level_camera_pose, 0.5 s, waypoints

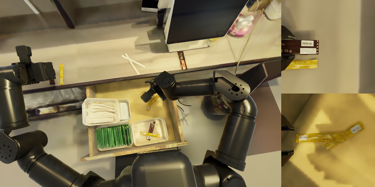R 129 886 258, 14 99 6, -67 5 74, 34. L -528 728 325, -7 89 46, 99 0 15, 27. Camera 772, 0 96 26, 100 0 0
R532721314514599506433505574034 L368682331493589546599500515027

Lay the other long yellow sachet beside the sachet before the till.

R527735306531592524432503574032 L368688331493589545599500515018
